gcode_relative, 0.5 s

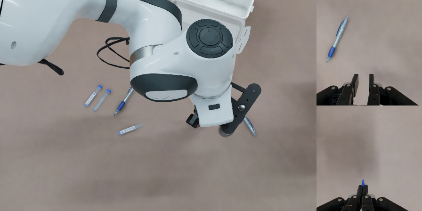R 436 -537 78, 0 0 -100, 100 2 0, 3. L 327 -132 69, 9 -14 -99, -79 60 -15, 23. Camera 0 -3 799, 43 -1 -90, 0 -100 1

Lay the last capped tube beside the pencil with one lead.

T1 G91 G1 X0.0 Y-0.7 Z0.0 A0.0 B0.0 C0.0 S0.0
T2 G91 G1 X-8.9 Y49.1 Z-1.7 A1.3 B2.1 C13.1 S23.2
